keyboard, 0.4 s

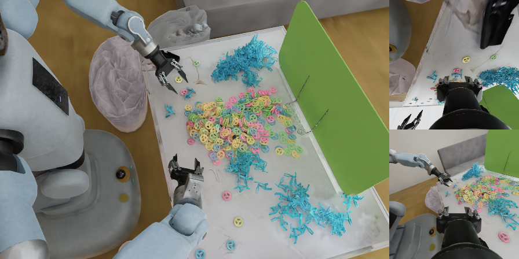R -29 896 366, -4 58 82, 96 25 -13, 63. L -53 963 698, 58 74 -33, 63 -15 76, 63. Camera 1005, 0 89 46, 100 0 0

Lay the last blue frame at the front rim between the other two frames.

L> d11 f14 s8 e1
